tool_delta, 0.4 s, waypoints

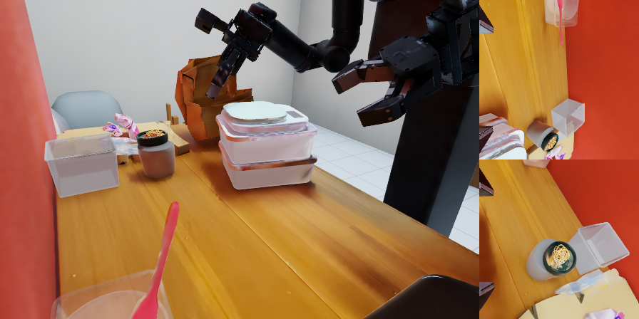R -62 153 728, -46 71 -54, -23 49 84, 87. L 157 104 438, -84 54 5, -11 -25 96, 91. Camera 341, 1 41 91, 100 -2 0

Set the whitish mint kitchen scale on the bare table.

R469496452506478544489 L484608544486490487490
